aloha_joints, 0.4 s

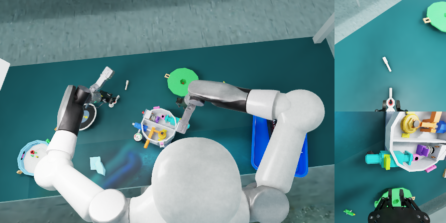R joints 113 25 -126 -95 11 -3 47, 451 -46 160, 20 20 -96, 37 89 26, 18. L joints -62 48 71 -58 -38 36 -44, 575 305 66, 36 -35 -86, -69 -72 0, 23. Camera 8 51 1260, 36 -2 -93, -9 -100 -1
[-1.082, 0.831, 1.234, -1.007, -0.659, 0.627, -0.768, 0.32, 1.975, 0.432, -2.205, -1.659, 0.195, -0.054, 0.818, 0.25]

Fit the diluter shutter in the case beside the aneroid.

[-1.066, 0.798, 1.237, -0.959, -0.655, 0.596, -0.759, 0.32, 1.975, 0.432, -2.205, -1.659, 0.195, -0.054, 0.818, 0.26]
